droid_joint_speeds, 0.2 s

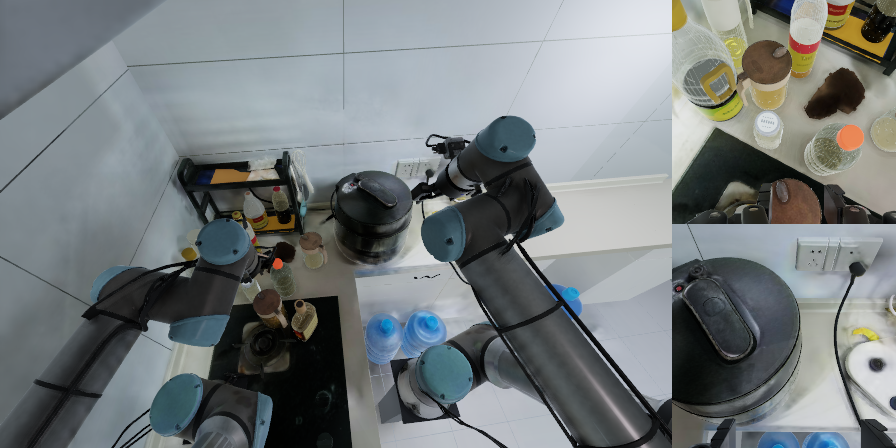R joints -71 -54 -113 -77 82 -163, 377 -358 397, 45 0 -89, 0 -100 0, 87. L joints -108 -52 -127 -75 103 -222, 262 146 286, 33 13 -94, 44 -90 3, 40. Camera -108 -59 911, 64 -4 -77, -9 -100 -3

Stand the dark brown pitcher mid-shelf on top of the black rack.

[0.00, 0.00, 0.00, 0.00, 0.00, 0.00, 0.00, -0.31, -0.23, -0.20, 0.09, 0.01, -0.81, 0.55]
